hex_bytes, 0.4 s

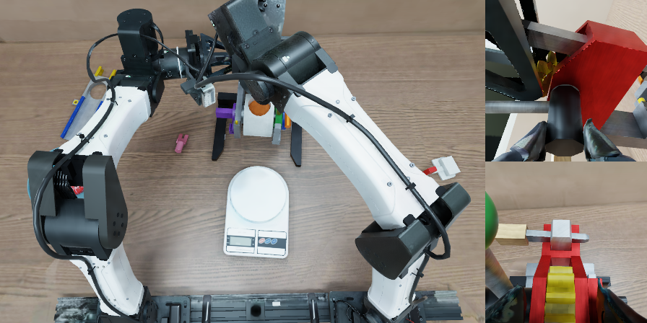R 35 482 402, 7 65 76, 100 -2 -7, 41. L -23 511 410, 98 7 16, -3 97 -22, 22. Camera 792, -1 94 35, 100 1 0

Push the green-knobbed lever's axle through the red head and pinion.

7E87F98058127FA8058AC82B7EC80D8AD7E2986E04
